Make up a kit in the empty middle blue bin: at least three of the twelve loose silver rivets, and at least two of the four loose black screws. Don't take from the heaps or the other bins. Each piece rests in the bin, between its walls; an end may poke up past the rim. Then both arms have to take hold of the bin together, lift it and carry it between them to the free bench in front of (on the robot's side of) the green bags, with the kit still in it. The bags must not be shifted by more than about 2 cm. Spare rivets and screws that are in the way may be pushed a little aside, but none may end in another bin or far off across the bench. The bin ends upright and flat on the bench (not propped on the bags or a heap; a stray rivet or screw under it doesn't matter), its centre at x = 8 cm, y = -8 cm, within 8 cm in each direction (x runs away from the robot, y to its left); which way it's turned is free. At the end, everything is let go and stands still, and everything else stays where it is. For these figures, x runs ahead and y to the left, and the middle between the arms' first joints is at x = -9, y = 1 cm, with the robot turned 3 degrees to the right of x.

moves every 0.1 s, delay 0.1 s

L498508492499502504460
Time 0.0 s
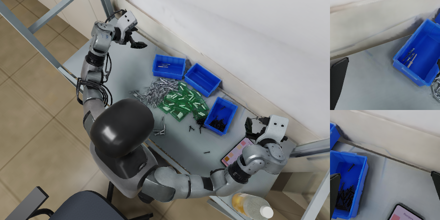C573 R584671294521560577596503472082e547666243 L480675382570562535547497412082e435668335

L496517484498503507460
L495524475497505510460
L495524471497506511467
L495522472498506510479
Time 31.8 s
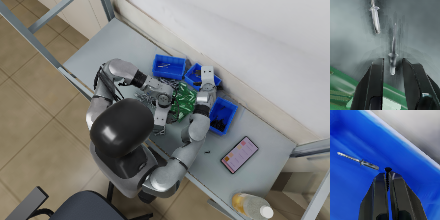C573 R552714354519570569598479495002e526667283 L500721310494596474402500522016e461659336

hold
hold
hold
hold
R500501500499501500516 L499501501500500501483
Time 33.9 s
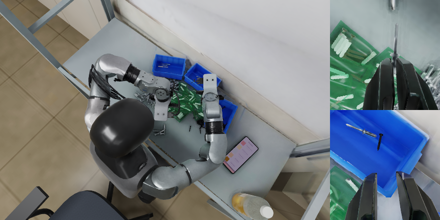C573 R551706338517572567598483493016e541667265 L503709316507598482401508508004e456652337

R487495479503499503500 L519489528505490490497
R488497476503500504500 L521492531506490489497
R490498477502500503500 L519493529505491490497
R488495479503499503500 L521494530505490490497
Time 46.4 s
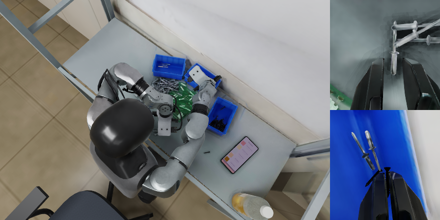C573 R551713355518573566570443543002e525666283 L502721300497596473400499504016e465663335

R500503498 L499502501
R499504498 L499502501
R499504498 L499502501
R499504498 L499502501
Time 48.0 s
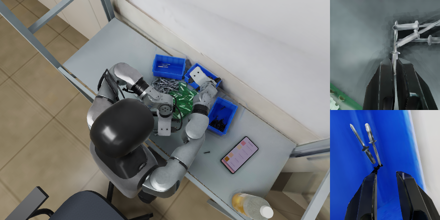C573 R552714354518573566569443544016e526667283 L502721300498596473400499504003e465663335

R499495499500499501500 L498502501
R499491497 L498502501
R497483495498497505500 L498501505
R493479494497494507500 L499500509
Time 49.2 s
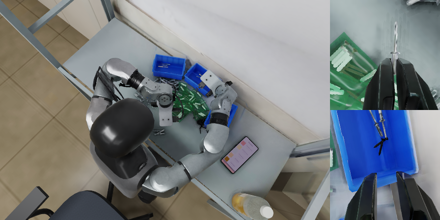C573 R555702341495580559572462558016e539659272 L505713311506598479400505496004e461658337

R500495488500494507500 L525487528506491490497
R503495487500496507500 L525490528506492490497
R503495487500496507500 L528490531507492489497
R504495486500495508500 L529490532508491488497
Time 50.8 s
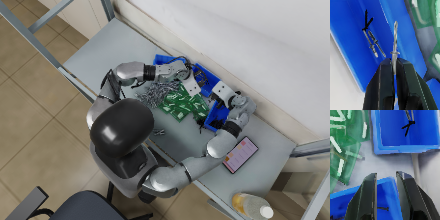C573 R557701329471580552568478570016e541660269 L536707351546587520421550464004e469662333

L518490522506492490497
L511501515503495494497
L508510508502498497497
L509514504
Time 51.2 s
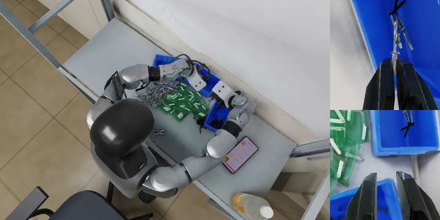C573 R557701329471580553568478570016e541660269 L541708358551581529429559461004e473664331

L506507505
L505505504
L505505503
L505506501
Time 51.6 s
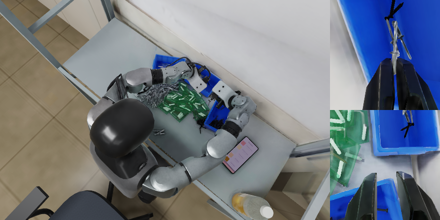C573 R557701329471580553568478570016e541660269 L543713359551580530430559460004e476667329

L504504503
L504503503
L505504502
L504504502
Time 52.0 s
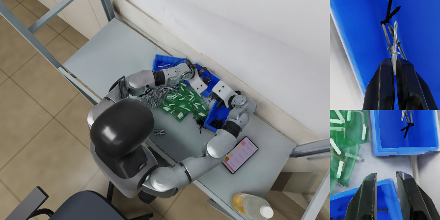C573 R557701329471580553568478570016e541660269 L544716359552580530430560460004e478669327

L503501502
L502498502
L502497501
L502497500
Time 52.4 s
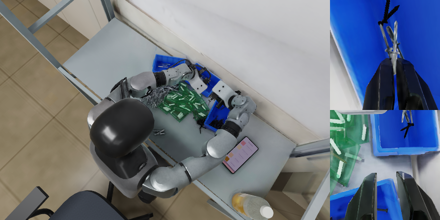C573 R557701329471580553568478570016e541660269 L544717360552580530430560460004e479670326

L503497499
L502496499
L502496500
L502496501
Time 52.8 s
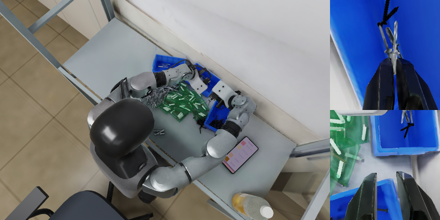C573 R557701329471580553568478570016e541660269 L544717360552580530430560461004e479670326

L502497501
L501498500
hold
hold
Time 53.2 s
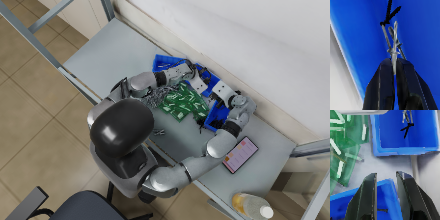C573 R557701329471580553568478570016e541660269 L545717360552580530430560461004e479670326

hold
hold
hold
R500500500500500500509 L500500500500500500514
R500500500500500500509 L500500500500500500514
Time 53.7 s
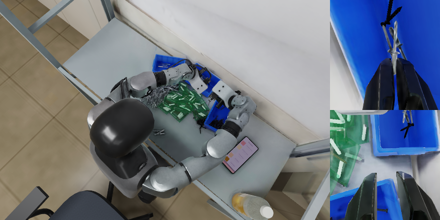C573 R557701329471580553568478570018e541660269 L545717360552580530430560462005e479670326

R500500500500500500505 L500500500500500500510
hold
hold
hold
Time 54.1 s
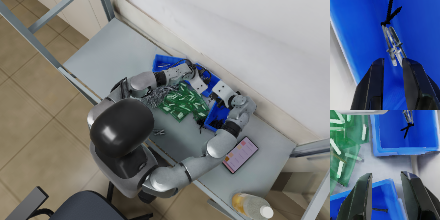C573 R557701329471580553568478570025e541660269 L545717360552580530430560462016e479670326

L499496499498500500500
L498491499497500499500
L496486497490499498500
L496482493483498497500
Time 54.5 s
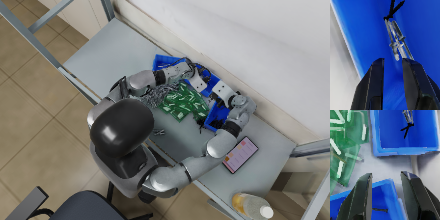C573 R557701329471580553568478570025e541660269 L544715361552580530430560461016e478668327

L497480491479497497500
L497479490478497496500
L493481491478497496500
L491482489478497496500
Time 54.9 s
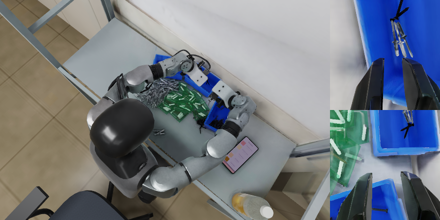C573 R557701329471580553568478570025e541660269 L542708359553583515434552446016e476665329

R494502504 L488486486478497496500
R488504509 L487490483477497496500
R483507513 L487496483479498496500
R483509513 L490502483482499497500
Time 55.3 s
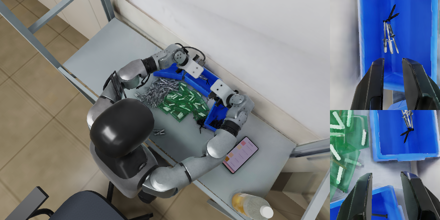C573 R555701331471580553568478570025e540660269 L537703357556583498439540432016e471664333

R484508512 L493502486486499497500
R487507510 L495501489489499497500
R491505508 L496501491490499497500
R493504507 L496501492490499498500
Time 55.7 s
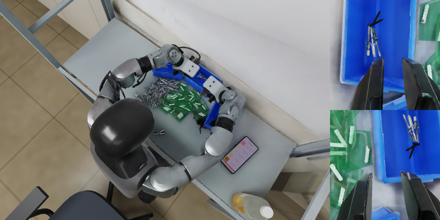C573 R549704335471580553568478570025e539661271 L533704353558580488441531426016e467665334

R494503506 L497501492490499498500
R495502505 L497501493491499498500
R495502505 L497501494491499498500
R494502506 L497501494492500498500
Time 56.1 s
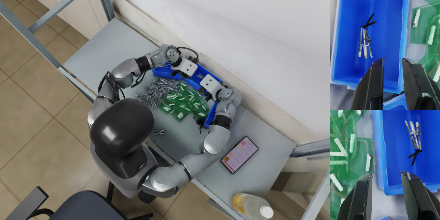C573 R547705337471580553568478570025e538661272 L532704352559578482442526423016e465666335

R496502504 L498500495493500498500
R499501502 L499500497495500498500
L500500497497500499500
R502500500 L500500498
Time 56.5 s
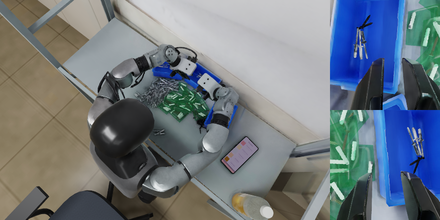C573 R545705339471580553567478571025e538661273 L531704351560577479443523421016e465667335

L500500497
R502500500 L500500497
L500500498
hold
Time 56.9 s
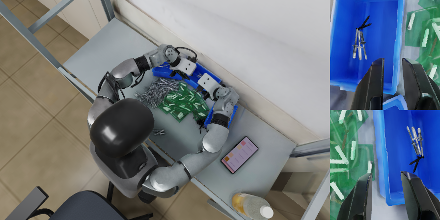C573 R545705339471580553568478570025e538661273 L531704351560576478443522421016e465667335

hold
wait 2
R501507501 L501508500500500499510
R501513503500501500500 L501513499500499499510
R502516503 L502515499501499499506
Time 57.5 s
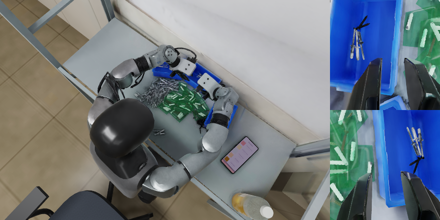C573 R545706339471580553568478570025e537662274 L531706351561576477443521420022e464667335

R503514501 L503510499
R504512499500501499500 L503509500
R502512499 L503509501
R502512499 L502510502
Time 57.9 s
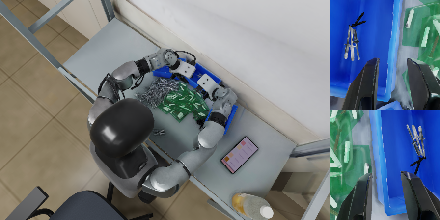C573 R546710340472579554569478569025e534664276 L532710350562575477444521420025e465670334

R503511499 L501509503
R503511498499500499500 L501510502
R502509498 L500508502
R501507498 L500506501
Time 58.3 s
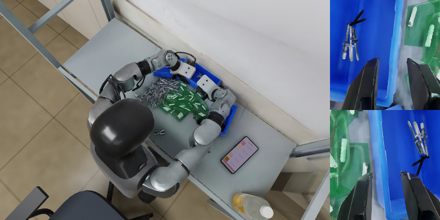C573 R546712341472579555569477568025e531666279 L533712351562575477444521420025e466671334

R501506498 L499504501
R500505498 L500503500
R499505498 L500503500
R500504499 L500502500
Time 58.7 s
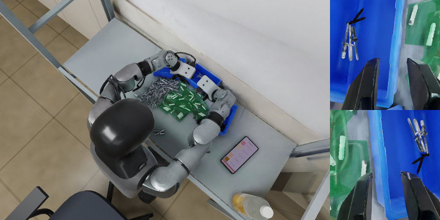C573 R546713341473579555569476568025e531666279 L533713351562575477444522420025e467671333

R500503500
R501502500
hold
hold
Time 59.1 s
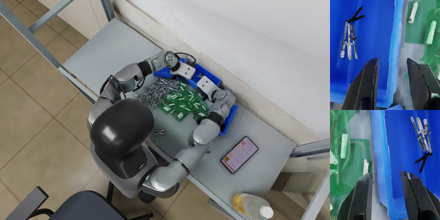C573 R546714340473580554569477569025e531666279 L532713351562575477444522420025e467671333

hold
R500500500500500500475 L500500500500500499475
R500500500500500500475 L500500500500500499475
R500500500500500500488 L500500500500500499487
R502499501501502500495
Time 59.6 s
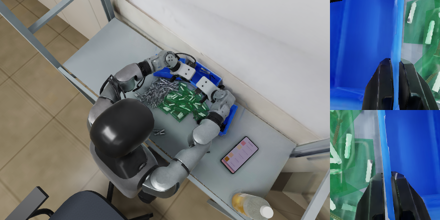C573 R545714340472580553567477570006e531666279 L532713351561576477443523421005e467671333

R502499502501502500495
R503499501501502500495
R503499501
R502499501
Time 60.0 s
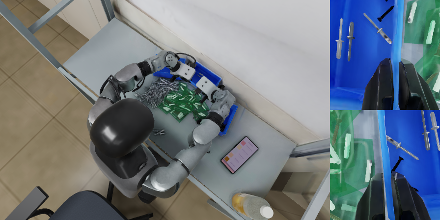C573 R545714340472580553567477570005e531666279 L532713351562575478443523421005e466671333

R501489499500502501495 L499490499499499501496
R500479497499502502495 L499480497498500502496
R492467488496503505495e528480472 L495467488495502505496
R489459479493505506495 L490460481492503507496
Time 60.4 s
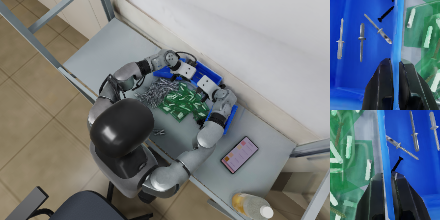C573 R546710339471580553568479570006e535664275 L533709350561576477442522421005e465670334

R482471471492505507495 L483472472491503508496
R478488466492505507495 L479488467492503508496
R478498467493504506495 L479498467493503507496
R479500467494504506495 L480500467494503506496
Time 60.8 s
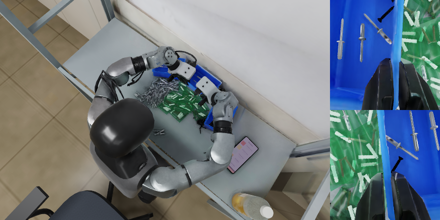C573 R540701329467582547573490568006e543657263 L527701340554578467437510423005e461664336

R480500466494504506495 L481501467494503506496
R481500467494504505495 L482501469494503506496
R481500467497503503495 L481501468496501504496
R479501467e504504471 L480501467
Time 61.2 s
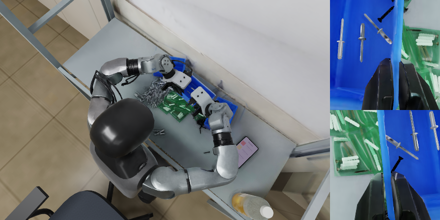C573 R533702317464583542576501565006e546656254 L521701329547578459434500425005e455664337

R481500469e503505472 L481501469
R482498470 L482499469
R482497469 L482499468
R483498470 L482500470e490511499
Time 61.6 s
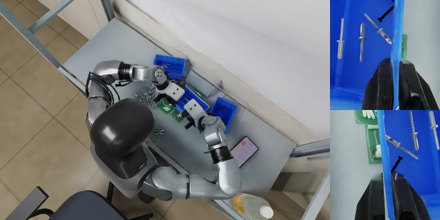C573 R525703305463583541576502564006e547657243 L514702317545579458434498425005e450666338

R486500469 L485501468e497514498
R489501466 L489502466
R492501469 L491502468
R495502468 L494504467
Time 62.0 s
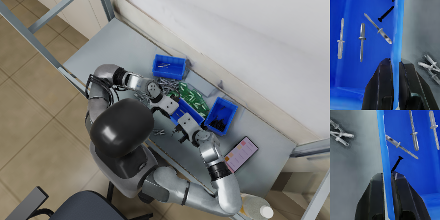C573 R520704292463583541577503564006e545653232 L509703304545578458434498425005e449670337

R498503466 L497506466
R500504467 L499506467
R500506472502498499495 L499508472e517503497
R499508476 L498511476e513499498
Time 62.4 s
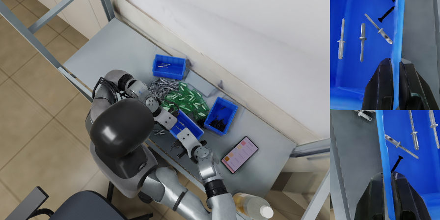C573 R520705279463583542578503563006e539645221 L508705292546578458433500425005e457675335

R500510478 L499512477
R500509481 L499512481
R500508485 L499510485
R500505491 L499507491
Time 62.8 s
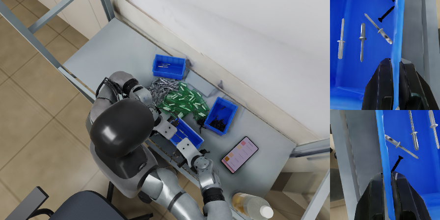C573 R520708272463583542577502563006e534639218 L508708284546578459434500425005e461676334

R500506494 L499508494
R500507496 L499509496
R500509496 L499511496
R501509497 L499511496
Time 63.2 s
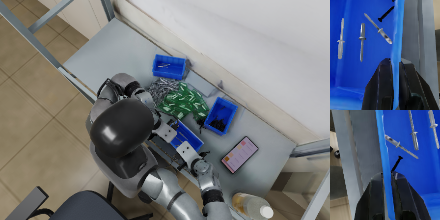C573 R520710270463583542577502564006e533639217 L508710282546579459434500425005e462678333

R500509496 L499511496
R500508496 L499510496
R500505497 L499508497
R500503499 L499505498
